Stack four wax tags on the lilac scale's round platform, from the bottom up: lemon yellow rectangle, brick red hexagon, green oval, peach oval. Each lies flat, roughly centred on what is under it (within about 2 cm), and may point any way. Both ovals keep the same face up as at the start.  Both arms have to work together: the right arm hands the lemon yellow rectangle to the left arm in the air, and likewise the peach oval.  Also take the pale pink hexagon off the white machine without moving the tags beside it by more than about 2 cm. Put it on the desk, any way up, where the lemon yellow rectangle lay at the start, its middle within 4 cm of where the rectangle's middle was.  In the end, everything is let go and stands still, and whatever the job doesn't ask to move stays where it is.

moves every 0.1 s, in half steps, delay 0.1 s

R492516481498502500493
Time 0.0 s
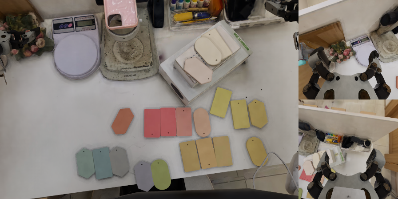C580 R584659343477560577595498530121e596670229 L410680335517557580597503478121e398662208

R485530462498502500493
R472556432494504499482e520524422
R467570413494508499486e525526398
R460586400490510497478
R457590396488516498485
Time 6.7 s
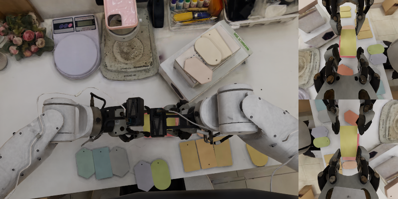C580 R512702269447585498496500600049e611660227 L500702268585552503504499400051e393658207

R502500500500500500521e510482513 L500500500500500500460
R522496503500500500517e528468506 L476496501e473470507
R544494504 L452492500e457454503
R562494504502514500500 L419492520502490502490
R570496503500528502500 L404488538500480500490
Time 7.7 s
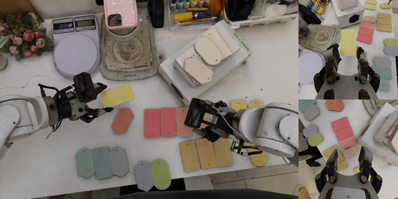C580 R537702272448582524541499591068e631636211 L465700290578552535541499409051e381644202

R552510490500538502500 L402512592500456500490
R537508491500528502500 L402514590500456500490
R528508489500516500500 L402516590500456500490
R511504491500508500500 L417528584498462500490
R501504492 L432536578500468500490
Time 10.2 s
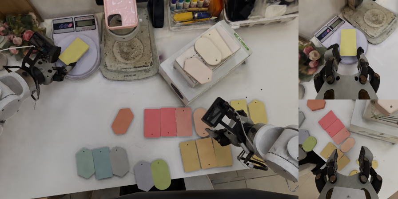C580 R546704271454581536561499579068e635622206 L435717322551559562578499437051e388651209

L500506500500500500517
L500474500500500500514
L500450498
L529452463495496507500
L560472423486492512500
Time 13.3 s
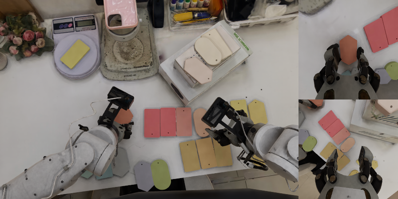C580 R546704271454581536561499579068e635622206 L477722274522590538588498453051e398663206

L414452608504506502490
L407462611504504502490
L404466617504502502490
L410468618
L412468620504500501490
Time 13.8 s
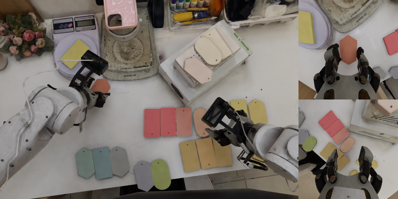C580 R546704271454581536561499579068e635622206 L456713301524589538586499448051e394656215

L416466620
L427478614502500500490
L438492605
L463514572
L484530544
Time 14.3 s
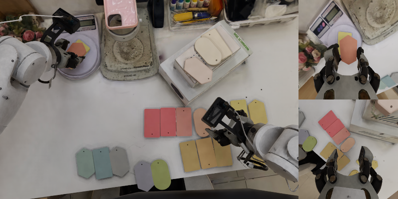C580 R546704271454581536561499579068e635622206 L440710326524589539585500447051e396652227

L498526518
L499508506
hold
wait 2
L502512502
L500526500
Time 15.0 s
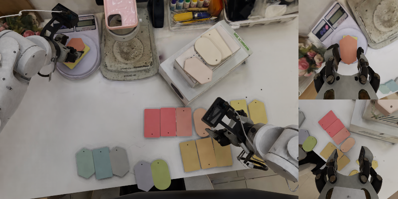C580 R546704271454581536561499579068e635622206 L440713329524589539585500447051e399652230

L500530498
L501526496
L500514498500500500518
L500506498500502500518
L500478498500502500515
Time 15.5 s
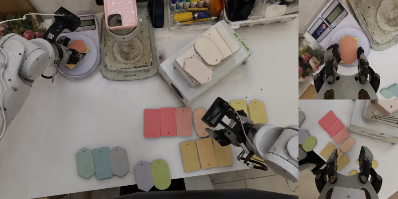C580 R546704271454581536561499579068e635622206 L440718328525589539585500447064e399653229

L498454498
L525454465502510498508
L550472426502522498508
L568496394498528500514
L573504386498530502510
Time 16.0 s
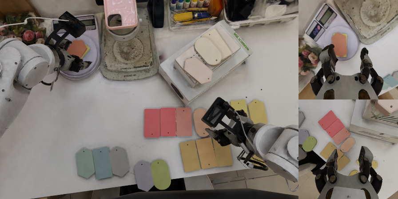C580 R546704271454581536561499579068e635622206 L448710316530589536577500437078e395652224

L577508383496532503515
L577510385495532505510
L581510389493530507513
L583514390491530511509
L586512392490528513509
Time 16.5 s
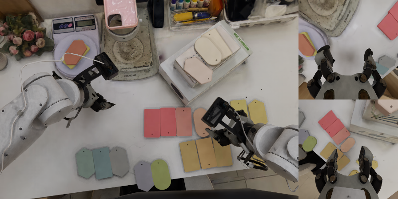C580 R546704271454581536561499579068e635622206 L468713288531592523558500418099e394654218

L587510390488524515505
L587506390488522517500
L586502392490522517500e547514546
L587502390492522517500e548498569
L578502391494522519500
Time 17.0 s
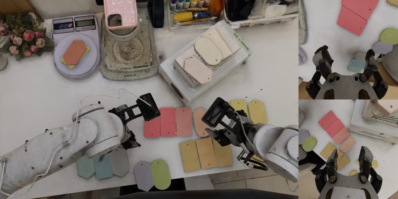C580 R546704271454581536561499579068e635622206 L489715260519598508542499409104e406657228

L578502391494522519505
L574502394493524521505e606432634
L564510409497522522500e622444606
L556520424501518520500
L535532450498512512500
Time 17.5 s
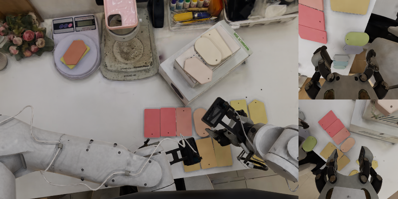C580 R546704271454581536561499579068e635622206 L508717234503600501527500404108e426648250

L515540476499506506500e543490513
L503526492e521486513
L498508504
hold
hold
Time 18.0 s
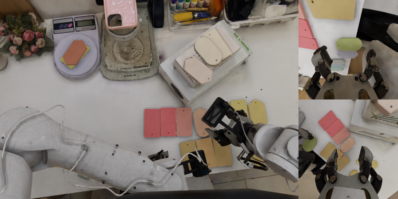C580 R546704271454581536561499579068e635622206 L510722231501600500524500403108e436647254

hold
L498524498500502500500
L497544494500506500500
L495548491e512496503
L497540496e515488510
L497522506502500502460
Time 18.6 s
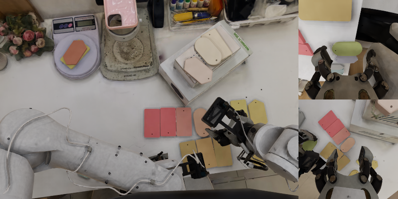C580 R546704271454581536561499579068e635622206 L510730230501600500522500402108e437647254

L498508502500500502460
L500500498500500500460
L499502496498500500460e512476516
L497476496498500500460e511460526
L492452501502502502460
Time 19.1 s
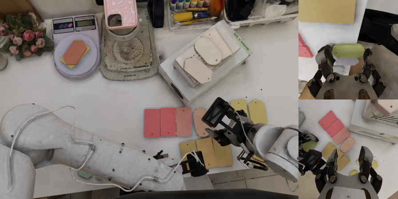C580 R546704271454581536561499579068e635622206 L509730230500600499523499403092e435643256

L465450536502480500490
L437462569500458498490
L412474592500446500490e388458494
L408478593500444498490e389458484
L403480600502444500490
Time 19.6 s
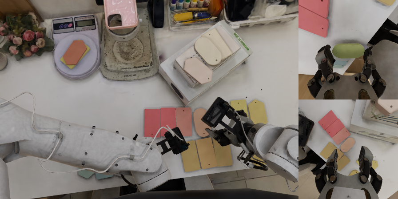C580 R546704271454581536561499579068e635622206 L493721246500600499555499416092e420635255

L403482597502444500490
L405488597502444498490
L401492598502446500490
R500504498498508500500 L401494598502448500490
R498508498498518500500 L403494599502450498490
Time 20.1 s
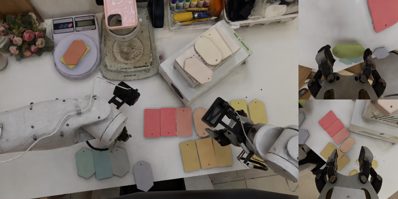C580 R546704271455581538563499578068e635624206 L468718270500600500587500451092e399629247

R493516491496530499500 L410490605502456500490
R491522489496540498500 L417486612502462500490
R488526484496544499495 L430476620502470500490
R484526482496546501495 L434470623500476500490
R484526484494548501495 L447464628502484500490
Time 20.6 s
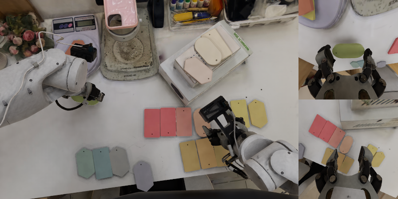C580 R547709270475583550587498549064e630638205 L448714298501600500598499480092e397625246

R482526484494548501500 L455460631502490500490
R483528488496544501500 L468472623
R487530492496540501500e434598449 L473488614
R490536497496522501500e442578436 L482512574
R495546489496512503500 L492528543
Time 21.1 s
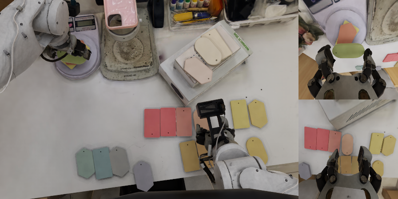C580 R544716268492585553599499516062e620658201 L440710326500600501599500484092e409624255

R503528494 L498524516
R502510496 L500510502
hold
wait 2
R502522500 L500514500
R502544500 L500528500
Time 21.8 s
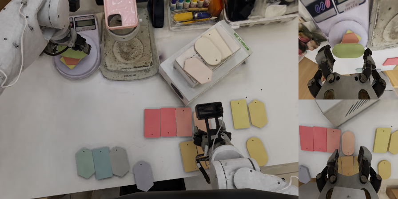C580 R544721268493584553599499514062e615662194 L439714328501600501599500484092e414626257

R502550496 L500530498
R502542496e470522454 L498526498
R499524496498498500460e468522452 L498512500500500500519
R497512492496502501460 L498504500500498500519
R497504496498502502460 L500476500500500500515
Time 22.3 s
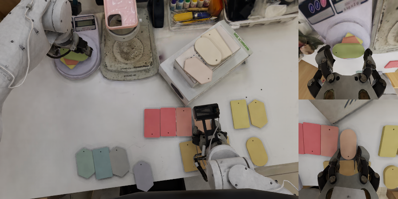C580 R544729268493585553599499514046e611666188 L439718328501600501599499484106e414628256

R499504496498500500460 L500454500
R499478494498498500460e483508476 L507452493514514498495
R499454494498498500460e483506472 L511464479529526494495
R489452495500480502490 L517478462534534488490e397476437
R481466492502460500490 L524486455536536486493e408482432
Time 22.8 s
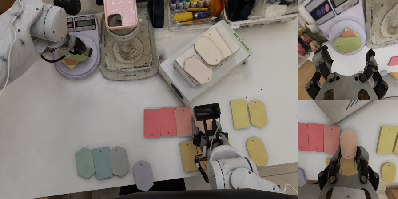C580 R542723266489585551598500521046e611665185 L441709325506598518595499470102e401624249

R481476490502450500490 L529488447534538486490
R477480489502446500490 L534488442532540484493
R478480495502446498490 L540490437529540481490
R474478501502444498490 L545490433527540479494
R469476508502444500490 L555488428523542477492
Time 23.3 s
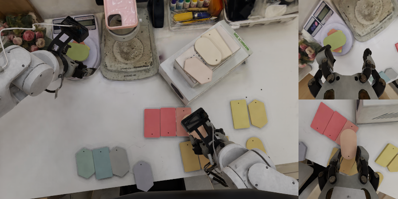C580 R535718263465585539575500566046e619659192 L450705312532586540578500438087e384621233

R468476512502446500490 L562486423521542476495
R464474516502446498490 L573484419519542476494
R457472519504446499490 L580484413517544476500
R449466524504446501490 L584486412513544473495e491516473
R447464523502446500490 L582488412512542471500e497522479
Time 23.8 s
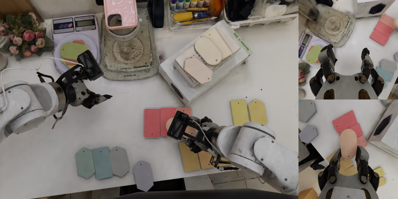C580 R524712264451586516533501595046e617660206 L470701292565567535547500412078e378622223

R442458527504450501490 L582488414510542469495
R440454527504454502490 L582488414508542469500
R449460522502466502490 L572494423506538472500
R463468520502478500490e481486570 L565496430503534474500
R480482512502488500490e502474549 L547498450501524480500
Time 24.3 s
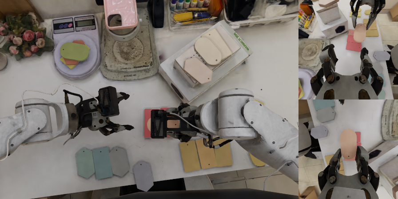C580 R511703267447585497497501600046e608665222 L490697272589544511512500401074e380627223

R497492510 L533500466500516486500
R501500504 L514502486501508494500
R500500500 L505504495
hold
hold
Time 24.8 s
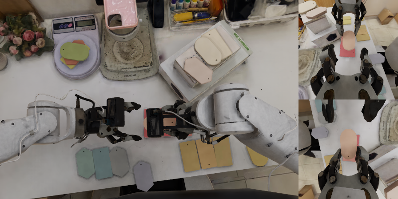C580 R510703268447585497495500600046e608662227 L494697268592538504505500400074e383631226

hold
L522512499
L544522500501502496500
L551522496
Re514478514 L542520499
Re516474516 L522512501500500500460
R504500502 L506504501498500500460
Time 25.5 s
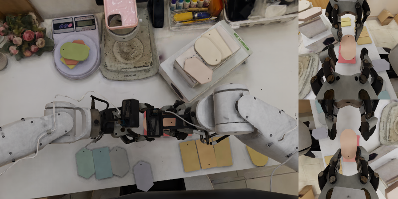C580 R510703269447585498495500600046e609660228 L504701268593537503503500400061e387636230

L500502502500498500460
L500500500500500500460
R500498500500500500523e509486509 L500500500500500500460
R500498500500500500523e509484509 L500500500500500500460
R520484503500500500519 L478494499
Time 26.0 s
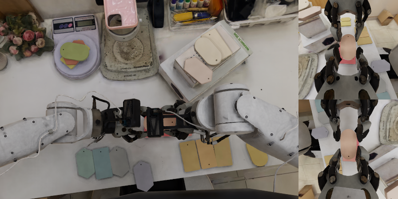C580 R511702269447585498495500600064e613656229 L504702268593537503504500400047e386635229

R538472503 L456490500
R562454520502516502500 L425488519500486502490
R575442532503530506500 L409484533500476500490
R579444546503542508500 L408486557500460500490
R574450556503550510500 L414490576500450500490
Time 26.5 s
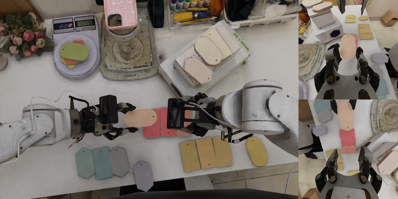C580 R525690275444582509515500599067e622646224 L485699275591537519521499402047e380630221

R566460567503554510496 L418492576500448500490
R559470574503552510500 L417492578500446500490e483492456
R547482577505548509500 L418494576500448500490e488496464
R539492577505544507500 L418496576500448500490
R523506555503530504500 L418500576500446500490
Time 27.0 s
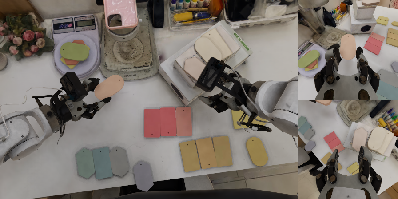C580 R538683294447576538557499582064e629637217 L463698296571537560565499424047e376627212

R514516536501520504500 L420498576502448500490
R504514515500508502500 L420500574500448500490
R502510502 L417502578500448500490
R500504500 L432518572502456500490
R502504500 L445530570502464500490
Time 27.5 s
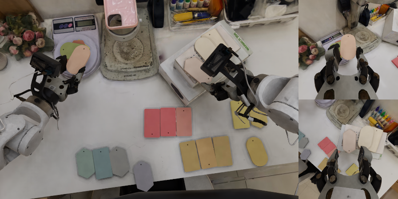C580 R540684299449574543564499577064e629639217 L442700315536537586592500462047e377630213

L470536549500480500490
L486532532500492500490
L496520516e510522503
L499506506e504512497
hold
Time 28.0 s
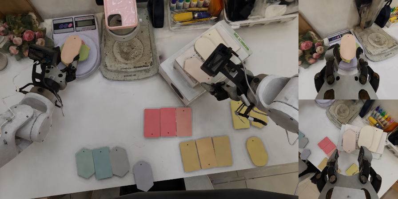C580 R540684299449574543564499577064e629639217 L438707322527537589596500471047e381636217

hold
L500496502
L500496502
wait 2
R496518498500504500500 L498512500
R492538497500508500500 L498526498
R488542497 L499532496
R490534499 L499530496
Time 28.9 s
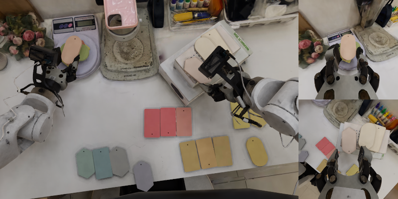C580 R539689299451575545566499575064e628641217 L438709322527537589596499471047e381638217

R489518507 L500518498500502500520
R486508512 L500508498500502500520
R492500513500502502460 L499482496500500500516
R501500510500502502460 L499464494
R502502502498500500460 L496446469
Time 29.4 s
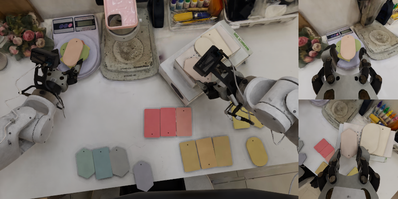C580 R537692301451574545567499574049e626644218 L438709321528537589595499470065e380636215

R502502500498500500460 L491438444
R509480493502500502460 L491446430
R518460486503500504460 L491452428
R548460458505498505490 L493468445
R575476433505494505490 L495480459
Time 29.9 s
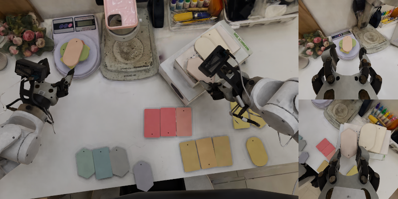C580 R541686297447571547566500575049e629635214 L435696307528536589595500470065e374626206

R577506433502516500490 L499492478
R563524446500538498490 L499500492
R535544450496546498490
R523556459496550498490
R504560468496552501490
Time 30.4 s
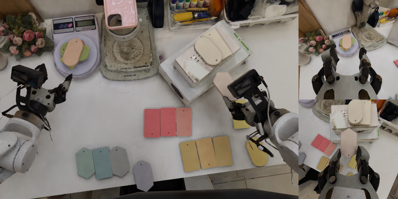C580 R557692287466570563587498549049e635616205 L435695304528537589595500470065e373623204

R500566472496552503490
R489562478495552505490
R486558484494554503490
R481550492494554503490
R495556491491566505490e322724364
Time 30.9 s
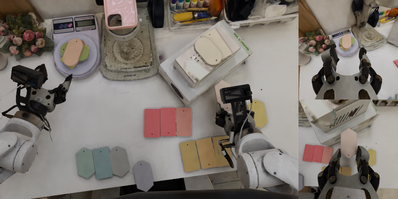C580 R556704283492571570599498513049e627644202 L435695304528537589595499470065e373623204

R505574491489570505490e300684374
R505590491487568506490e296640395
R502588488489544505490e348580424
R497568490493514505490
R506528499
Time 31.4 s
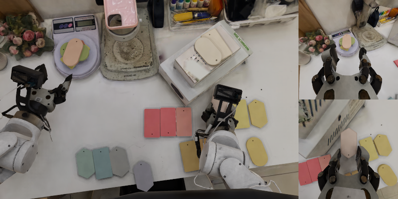C580 R555721283517574565597500474048e593676181 L435695304528537589595499470065e373623204

R504510499e485504490
Re487504494
hold
R504498502
R502498502
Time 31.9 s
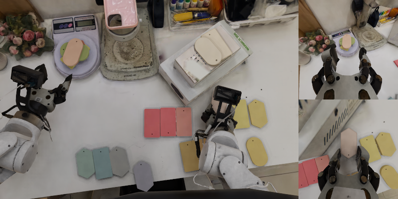C580 R556723283518575564597500474048e589676178 L435695304528537589595499470065e373623204

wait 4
R502510502496502499490
R502524500494502501490
R500524502e462508481
R502520502e451508472
R502514496498502502516
R504506497498500500516
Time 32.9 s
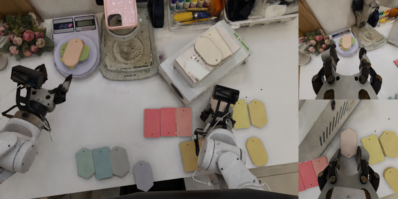C580 R556728283517577562596500473049e584678176 L435695304528537589595499470065e373623204

R506478499498500500513e470502484
R508454501496500501500e464504485
R529436508489502507500
R550428516483502506500
R553434525490502503500e508514547
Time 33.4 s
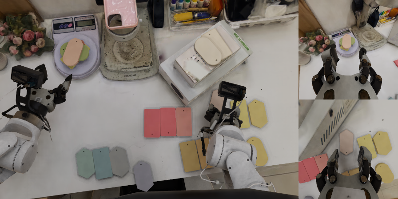C580 R561718282515583553597499474063e581679177 L435695304528537589595499470065e373623204

R539448523494502503500e497512538
R519476510
R507486511
R500496502
hold
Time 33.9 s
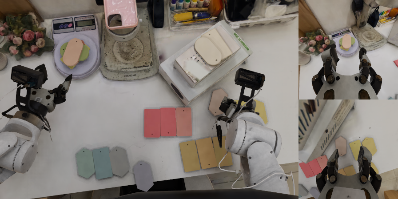C580 R566712285515585550596500473063e582680183 L435695304528537589595499470065e373623204

hold
hold
hold
hold
hold
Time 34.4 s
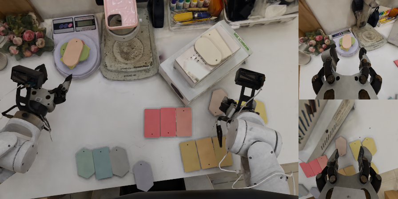C580 R566712285514585550596500473063e582680183 L435695304528537589595499470065e373623204

hold
hold
hold
hold
hold
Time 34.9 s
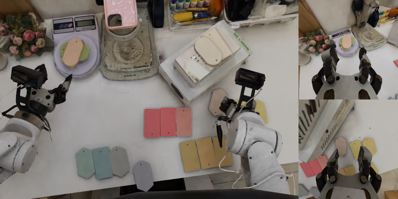C580 R566712285514585551596500473063e582680183 L435695304528537589595499470065e373623204

done
